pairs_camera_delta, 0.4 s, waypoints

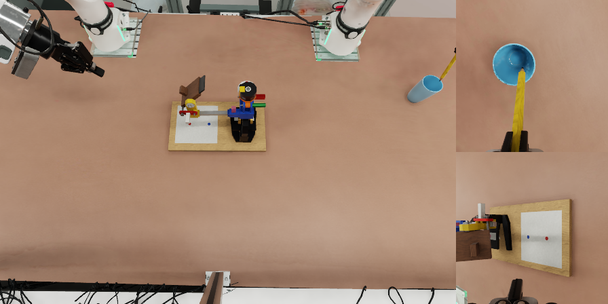R -372 -232 710, 67 33 66, -74 20 64, 0. L 760 -337 803, -11 29 95, -51 80 -30, 10. Camera 936, 0 -32 -95

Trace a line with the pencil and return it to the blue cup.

R: position x=-1 y=+1 z=+0 rotation rx=-0.3 ry=-0.1 rz=-0.6 | L: position x=+12 y=-3 z=+10 rotation rx=+1.0 ry=+0.4 rz=+0.8 grip=-10
